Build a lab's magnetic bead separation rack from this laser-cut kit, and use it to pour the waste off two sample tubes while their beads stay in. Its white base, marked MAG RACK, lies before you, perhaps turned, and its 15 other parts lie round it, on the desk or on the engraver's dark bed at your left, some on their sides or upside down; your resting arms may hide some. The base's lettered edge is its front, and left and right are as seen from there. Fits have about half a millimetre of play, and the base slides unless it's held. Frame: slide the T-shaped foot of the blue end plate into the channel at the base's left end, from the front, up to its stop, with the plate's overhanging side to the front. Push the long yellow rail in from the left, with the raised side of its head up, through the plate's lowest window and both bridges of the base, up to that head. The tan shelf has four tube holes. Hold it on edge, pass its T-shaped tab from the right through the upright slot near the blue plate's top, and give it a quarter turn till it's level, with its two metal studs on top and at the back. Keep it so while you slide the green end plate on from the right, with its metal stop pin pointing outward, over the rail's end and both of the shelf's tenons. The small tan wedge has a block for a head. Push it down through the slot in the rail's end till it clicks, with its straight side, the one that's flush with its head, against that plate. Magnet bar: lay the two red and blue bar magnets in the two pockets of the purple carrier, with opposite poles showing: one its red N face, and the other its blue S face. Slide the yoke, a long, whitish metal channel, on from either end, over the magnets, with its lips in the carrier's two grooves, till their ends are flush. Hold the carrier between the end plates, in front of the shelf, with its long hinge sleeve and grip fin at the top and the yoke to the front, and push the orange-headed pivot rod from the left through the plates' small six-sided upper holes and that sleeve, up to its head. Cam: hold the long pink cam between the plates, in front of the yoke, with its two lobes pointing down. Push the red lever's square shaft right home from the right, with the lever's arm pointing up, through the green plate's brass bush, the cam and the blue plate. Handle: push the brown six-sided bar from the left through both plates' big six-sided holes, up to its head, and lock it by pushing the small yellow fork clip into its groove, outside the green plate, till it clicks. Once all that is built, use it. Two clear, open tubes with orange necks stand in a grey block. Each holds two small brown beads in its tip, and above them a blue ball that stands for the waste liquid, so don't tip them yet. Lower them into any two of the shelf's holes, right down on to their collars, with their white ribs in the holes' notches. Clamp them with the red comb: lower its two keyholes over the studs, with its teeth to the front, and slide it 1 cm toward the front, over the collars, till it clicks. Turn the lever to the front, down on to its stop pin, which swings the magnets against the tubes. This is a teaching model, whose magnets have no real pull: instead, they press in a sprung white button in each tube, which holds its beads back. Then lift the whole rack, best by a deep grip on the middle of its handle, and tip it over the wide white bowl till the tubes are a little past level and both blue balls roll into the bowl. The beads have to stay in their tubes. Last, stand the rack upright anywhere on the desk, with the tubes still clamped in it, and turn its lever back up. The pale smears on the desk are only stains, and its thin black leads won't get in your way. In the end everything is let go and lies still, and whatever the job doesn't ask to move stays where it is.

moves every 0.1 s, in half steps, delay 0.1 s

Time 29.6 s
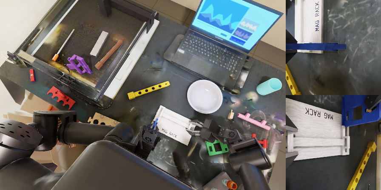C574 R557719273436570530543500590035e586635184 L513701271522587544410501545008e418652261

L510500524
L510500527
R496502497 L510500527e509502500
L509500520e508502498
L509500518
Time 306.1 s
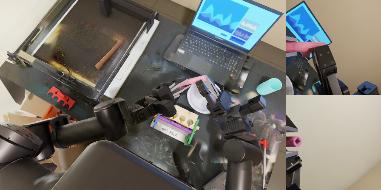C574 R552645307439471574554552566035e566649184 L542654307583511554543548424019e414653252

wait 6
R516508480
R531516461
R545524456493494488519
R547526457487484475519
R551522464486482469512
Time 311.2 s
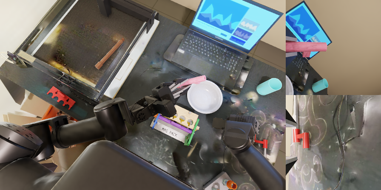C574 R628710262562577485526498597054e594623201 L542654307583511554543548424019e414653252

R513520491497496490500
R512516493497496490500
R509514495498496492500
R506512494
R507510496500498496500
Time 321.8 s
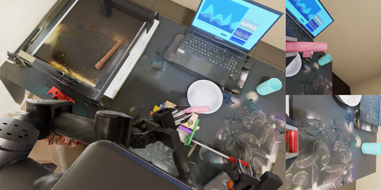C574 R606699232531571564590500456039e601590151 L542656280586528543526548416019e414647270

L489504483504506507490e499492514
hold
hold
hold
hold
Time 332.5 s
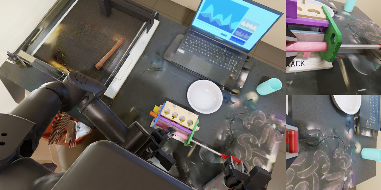C574 R597697236532571563589500455039e601592153 L537711266572561533469571437019e441637291

R487500500500494504490
R488498504499500498490
R486500508498506492490
R486502508499502498490
R481500503502494508490
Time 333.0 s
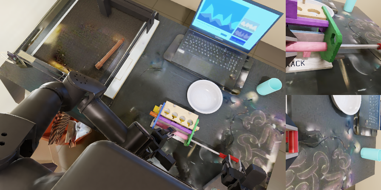C574 R595697237535571562588497453039e602594154 L537711266572561533469571437019e441637291

R483496502503494505490
R488498502501502497490
R487500505498506492490
R485500506498502496490
R480500506501494506490
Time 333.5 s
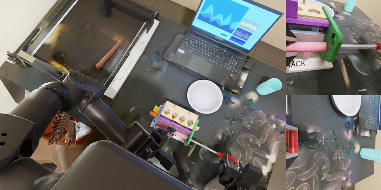C574 R593697237537570561588495452039e602595155 L537711266572561533469571437019e441637291

R478496505505490513490
R475494509505496509490
R483496507502502499490
R484496508499502494490
R481496508500494500490
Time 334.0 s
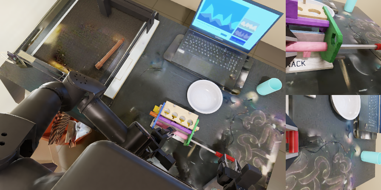C574 R591696237535570562588498453039e602595155 L537711266572561533469571437019e441637291

R477496508505490509490
R477496508505498504490 L503498496
R478498509502506495490 L504498498
R483500507499502494490
R479498507501494502490 L503498496
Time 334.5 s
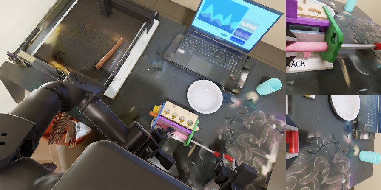C574 R589696238537569562588496452039e602596156 L537711266572561533469571437019e441637291

R476496506505494509490 L503496496
R474496507506502508490 L504496498
R475496509504506498490 L504496498
R480498509498502492490
R479498507499492498490 L503498496
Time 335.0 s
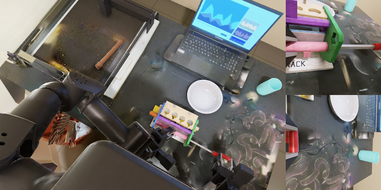C574 R586695238540568561586495450039e602598157 L536711266571562533468571437019e441637291

R479494507506488506490 L504496495
R476494506508496507490 L505496497
R478496505505504502490 L505496497
R480498506497502495490 L504496498
R481496508494496494490 L504496498
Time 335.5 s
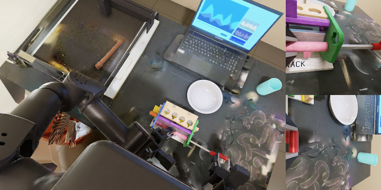C574 R583695238540567563587495450039e602600158 L536711266571562533468571437019e441638291

R481496508502492504490 L504496498
R480494506508498511490 L505496497
R478494505505504504490 L505494497
R480496504497506495490 L504496498
R478496509498496496490 L504496498
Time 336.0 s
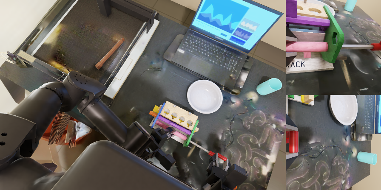C574 R582694238542567562586494449039e602601159 L536711266571562533468571437019e441638291

R477494508505490504490 L505496497
R478492505508496507490 L508494498
R475494504504502503490 L508492498
R474496507498504496490 L508492498
R474494507499498498490 L507492496
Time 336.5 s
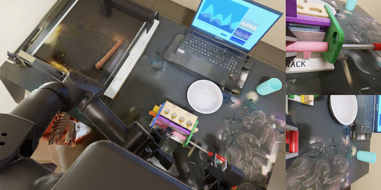C574 R580694238543566561585493448039e602602159 L536712267571562533468570437019e441637291

R472492506503492505490 L509492495
R472490503506498506490 L509492495
R472492503504504500490 L509492495
R472494506499504494490 L509492495
R472494506499496498490 L509490495
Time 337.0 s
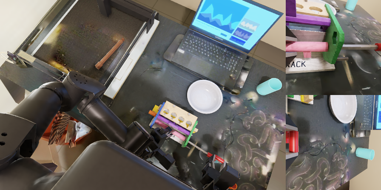C574 R578692236549565559582489444039e601605161 L536712267571562533468570437019e441637291

R472490503504490507490 L511490494
R472488499506496506490 L511490494
R473488496504506500490 L511490494
R475492500500508496490 L512490496
R478494501496496497490 L512490496
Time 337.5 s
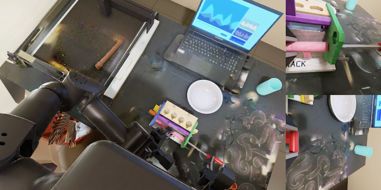C574 R576690235553563557580486442039e601606161 L535712267571563533468570437019e441637291

R479494500500486500490e497492481 L512490496
R479490495505494502490e494500480 L512490496
R478492489504508503490 L512490496
R478494493502512499490 L510492497
R481496499499502498490 L509492500
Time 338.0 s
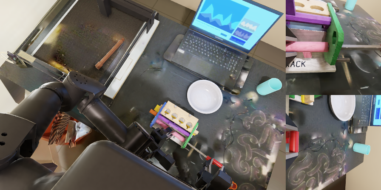C574 R574689232556561556578483440039e600608160 L536712266571562533468570437019e441638291

R484496500500488504490 L507492501
R486492494504490507490 L507494501
R489490488505502504490 L507494501
R487492489501508497490 L507494501
R486494491496504493490 L505496504
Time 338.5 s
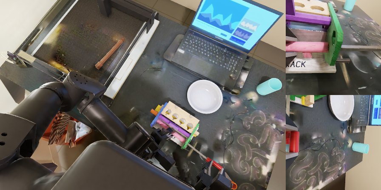C574 R573687231556560557578484440039e600607159 L536711265572562532468570437019e441638291

R486498496496494500490 L503498505
R488498495502492508490e496486475 L503498505
R487496493506500506490e492502481 L503498505
R487496489502508499490 L503498505
R486496491497506495490 L502498508
